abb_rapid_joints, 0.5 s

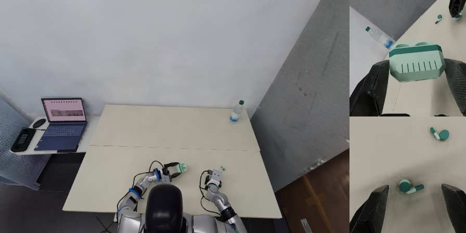R joints 2 -54 6 -31 86 29 -59, 268 -263 29, 68 -27 -68, -37 -93 1, 55. L joints -33 24 -34 23 13 -40 -21, 305 -51 83, 35 -94 -1, -62 -22 -76, 54. Camera -78 -17 1008, 65 -1 -76, 1 -100 2
T_ROB_R: MoveAbsJ [2.3,-53.8,6.4,-31.2,86.2,29.0,-58.7], vmax, fine, tool0;
T_ROB_R: g_MoveTo 55.2;
T_ROB_L: MoveAbsJ [-32.6,24.1,-34.1,22.9,13.0,-40.2,-21.2], vmax, fine, tool0;
T_ROB_L: g_MoveTo 53.9;

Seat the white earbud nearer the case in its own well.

T_ROB_R: MoveAbsJ [2.0,-52.7,6.9,-30.3,84.8,28.7,-58.4], vmax, fine, tool0;
T_ROB_R: g_MoveTo 53.9;
T_ROB_L: g_MoveTo 13.2;
